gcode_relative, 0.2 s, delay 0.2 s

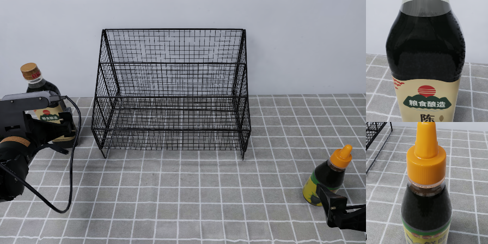R 254 -268 120, 89 10 -45, 12 -99 2, 100. L 418 340 147, 94 16 -32, 16 -99 -3, 100. Camera 14 22 545, 69 2 -72, 1 -100 -2

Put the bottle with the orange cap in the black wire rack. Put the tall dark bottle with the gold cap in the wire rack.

T1 G91 G1 X9.1 Y1.3 Z-6.6 A0.5 B0.3 C-0.1 S81.7
T2 G91 G1 X9.8 Y1.1 Z-2.8 A0.0 B-1.1 C0.1 S95.2
